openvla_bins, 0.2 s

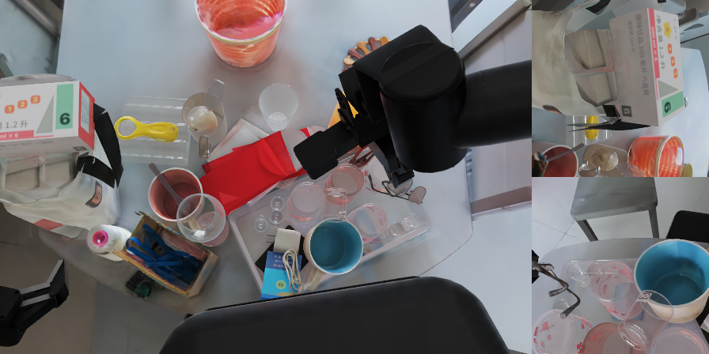R 203 -2 706, 33 52 78, -37 -69 62, 5. L -326 105 634, 9 -63 77, 99 11 -3, 107. Camera 898, 0 -23 -97

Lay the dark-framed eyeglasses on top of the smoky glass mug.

128 126 121 128 128 128 0 128 128 128 128 128 128 255
